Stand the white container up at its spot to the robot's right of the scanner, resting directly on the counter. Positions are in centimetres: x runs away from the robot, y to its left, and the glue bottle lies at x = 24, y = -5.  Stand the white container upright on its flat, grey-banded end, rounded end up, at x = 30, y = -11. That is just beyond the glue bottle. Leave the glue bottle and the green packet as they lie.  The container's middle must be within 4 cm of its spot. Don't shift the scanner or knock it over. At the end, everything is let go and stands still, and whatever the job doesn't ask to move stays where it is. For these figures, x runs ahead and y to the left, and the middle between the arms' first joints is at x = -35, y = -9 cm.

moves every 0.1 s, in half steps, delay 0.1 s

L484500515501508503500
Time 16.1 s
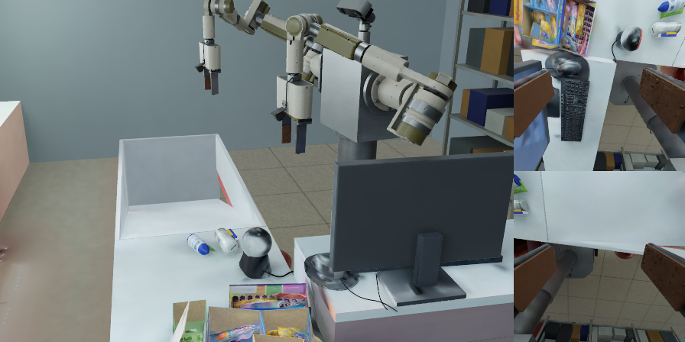C520 R453614781501600499465501594084 L520615608500600500466500594084

L467504533501516503500
L444508560502528505500
L427512582504536508500
L421522594505540508500
L417530599505544508500
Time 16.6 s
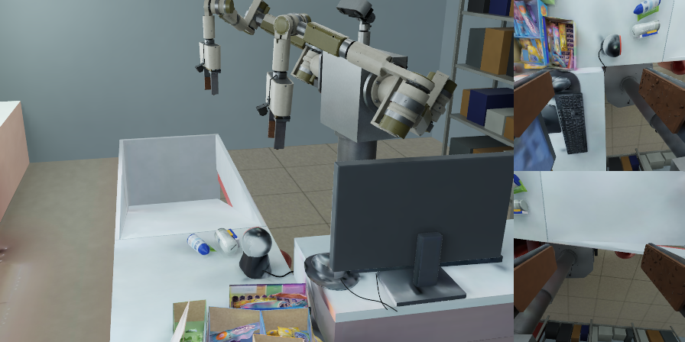C520 R453614781501600499465501594084 L505616624493600505492495600084

L421544599505544510500
L427554601505544510500
L434568597504544508500
L440580593504544508500
L452596585505546508500
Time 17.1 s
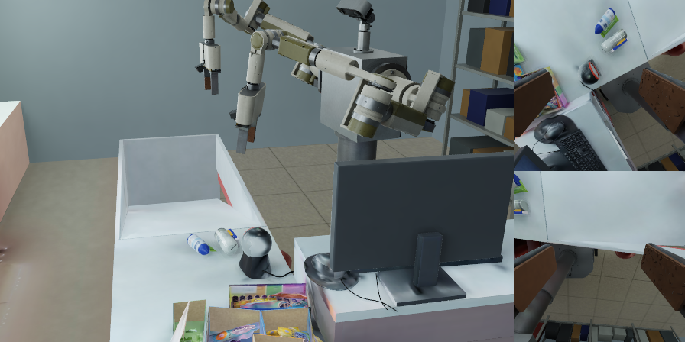C520 R453614781501600499465501594084 L485630649486598513533492594084

L460606579505544508500
L469616567505544508500
L476622559505544508500
L485630548505542508500
L489634541505544508500
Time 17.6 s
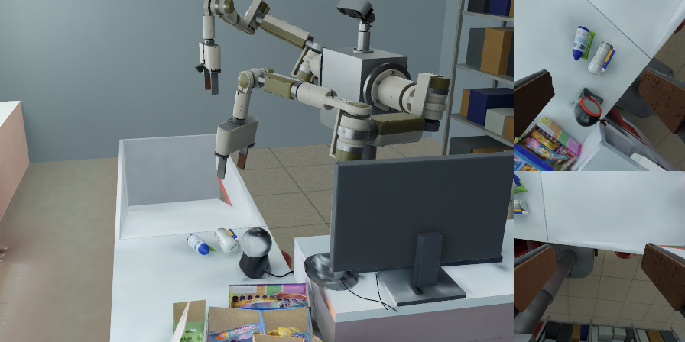C520 R453614781501600499465501594084 L476659665484596523569494572084

L495636532505544508500
L499638527505542508500
L502630518506540507500
L506622513506538507500
L505590508505526504500
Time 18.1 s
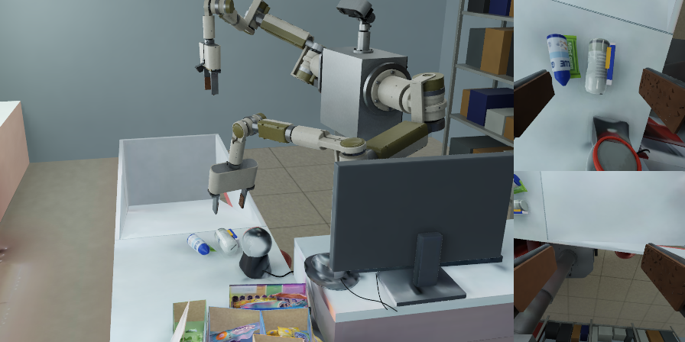C520 R453614781501600499465501594084 L474692670486593534592499539084

L506562507501516503500
L504532506502508501500
L504512506
L503504503
L503502503
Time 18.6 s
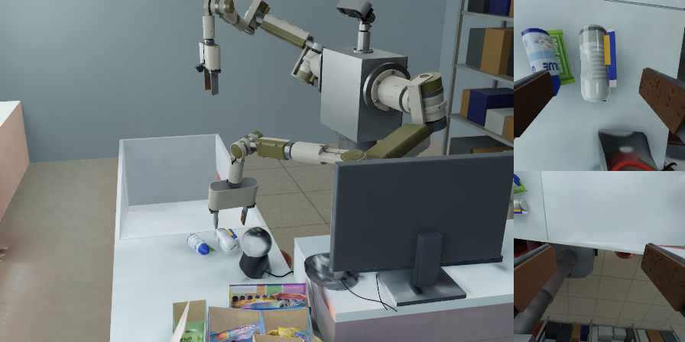C520 R453614781501600499465501594084 L474700670488593536594499533084

L503504503
L501502503
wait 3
L503520503500498500500
L506540507
L509562505500496500500
L507572505500494500500
L508566503
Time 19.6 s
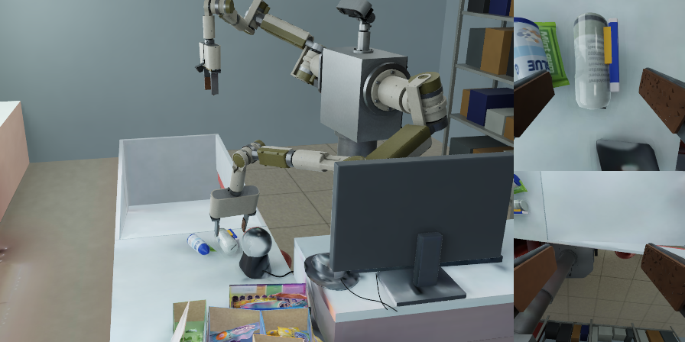C520 R453614781501600499465501594084 L475711672486592536594500535084

L504556501
L502540501
L502530501
L502516501500500500495
L502506501498500499495
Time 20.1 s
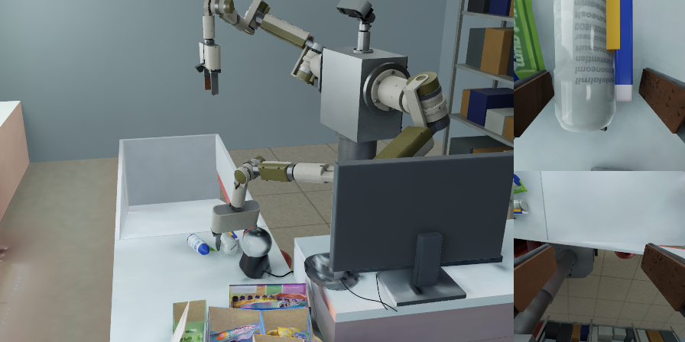C520 R453614781501600499465501594084 L476721672486593535593500536082

L500500500500500500492
L499500502500500500492
L500500500500500500492
L500500500500500500492
L500500500500500500492
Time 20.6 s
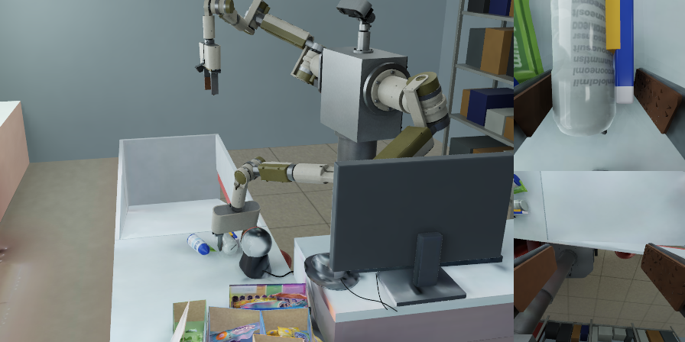C520 R453614781501600499465501594084 L475721672486593535593500536069

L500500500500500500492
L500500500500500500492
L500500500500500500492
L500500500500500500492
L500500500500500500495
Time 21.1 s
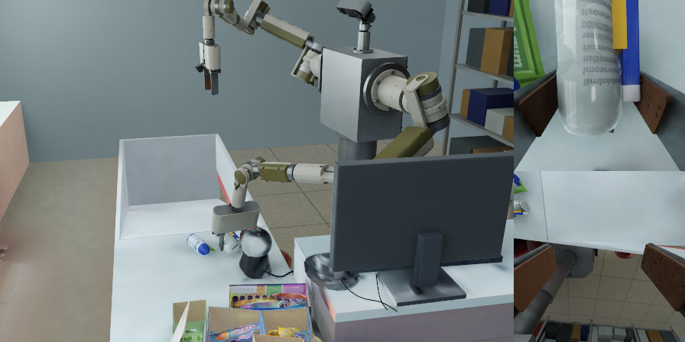C520 R453614781501600499465501594084 L475721672486593535593500536061

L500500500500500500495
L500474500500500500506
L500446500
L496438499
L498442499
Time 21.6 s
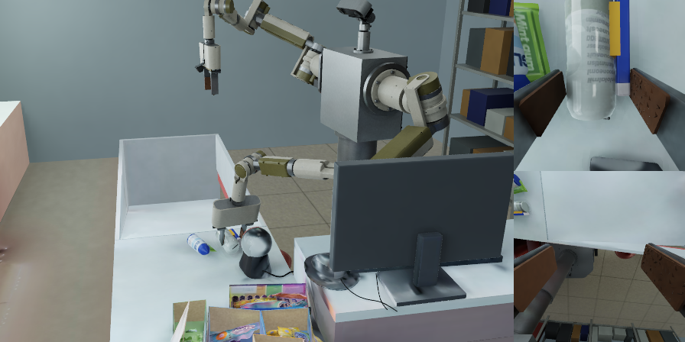C520 R453614781501600499465501594084 L476713672487593535593500536059

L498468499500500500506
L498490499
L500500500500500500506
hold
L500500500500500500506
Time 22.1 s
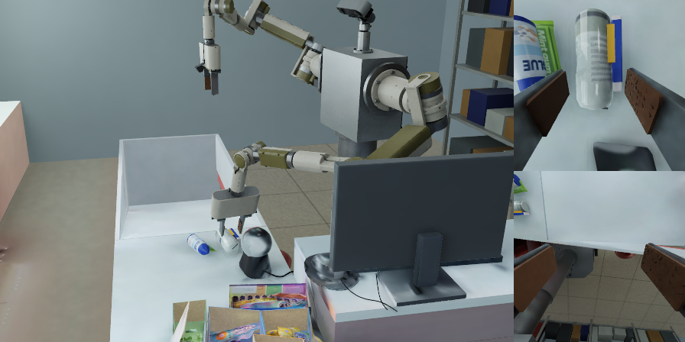C520 R453614781501600499465501594084 L475708672486593535593500536054

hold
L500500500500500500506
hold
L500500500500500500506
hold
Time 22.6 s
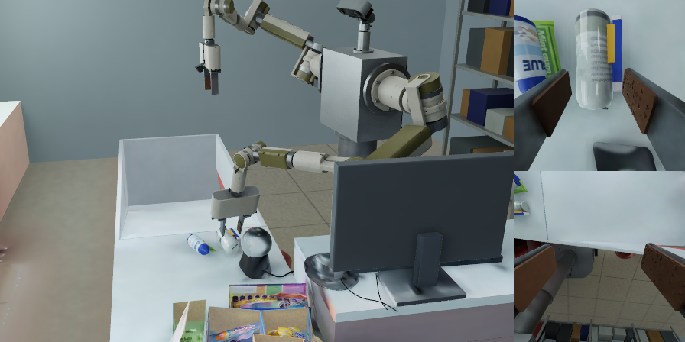C520 R453614781501600499465501594084 L475708672486593535593500536048

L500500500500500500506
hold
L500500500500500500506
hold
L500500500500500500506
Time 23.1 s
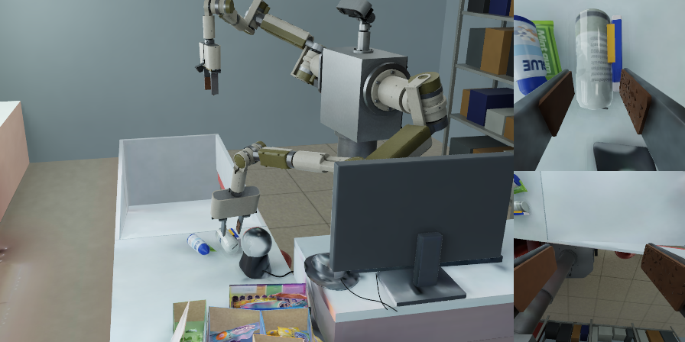C520 R453614781501600499465501594084 L475708672486593535593500536044

hold
L500500500500500500506
hold
L500500500500500500506
hold
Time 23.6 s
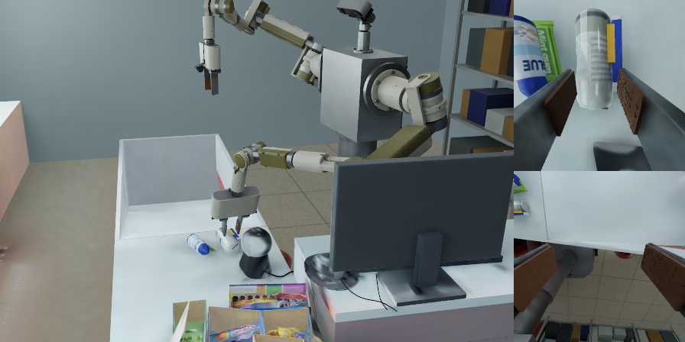C520 R453614781501600499465501594084 L475708672486593535593500536038

L500500500500500500506
hold
L500500500500500500506
hold
L500500500500500500506
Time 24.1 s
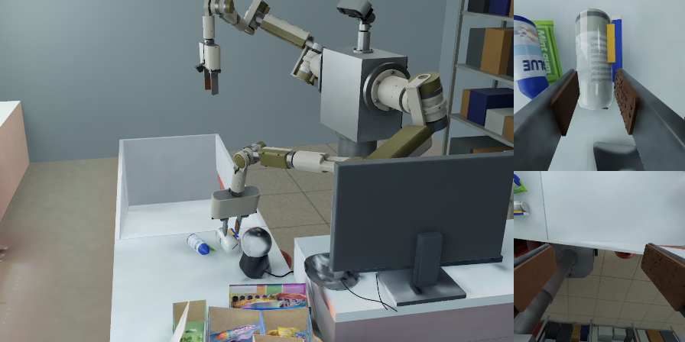C520 R453614781501600499465501594084 L475708672486593535593500536033

hold
L500500500500500500506
hold
L500500500500500500506
hold
